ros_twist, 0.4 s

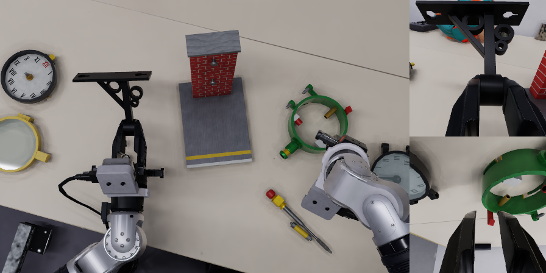R 326 -220 76, 47 -14 -87, 29 96 0, 21. L 291 116 89, 98 18 -2, 18 -98 7, 18. Camera 142 -30 848, 20 4 -98, 18 -98 0

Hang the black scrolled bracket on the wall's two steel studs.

right_twist: {linear: {x: 0.000, y: 0.000, z: 0.000}, angular: {x: 0.00, y: 0.00, z: 0.00}}
right_gripper: {position: 0.020}
left_twist: {linear: {x: -0.071, y: -0.055, z: 0.086}, angular: {x: -1.01, y: -0.35, z: -0.97}}
left_gripper: {position: 0.000}
